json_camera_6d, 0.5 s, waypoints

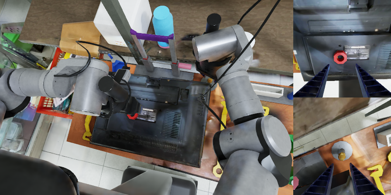R 251 -76 785, 25 17 95, 82 50 -30, 39. L -60 46 711, 25 21 95, 95 13 -28, 61. Camera 854, -20 -25 -95
{"right": {"position": [0.251, -0.076, 0.785], "rotation": [0.523, -0.852, 0.013, 0.816, 0.496, -0.299], "gripper": 0.039}, "left": {"position": [-0.060, 0.046, 0.711], "rotation": [0.184, -0.969, 0.164, 0.951, 0.133, -0.279], "gripper": 0.061}}

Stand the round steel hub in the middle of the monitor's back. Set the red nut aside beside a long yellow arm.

{"right": {"position": [0.251, -0.076, 0.785], "rotation": [0.523, -0.852, 0.013, 0.816, 0.496, -0.298], "gripper": 0.040}, "left": {"position": [-0.065, 0.051, 0.711], "rotation": [0.193, -0.959, 0.209, 0.958, 0.137, -0.253], "gripper": 0.062}}
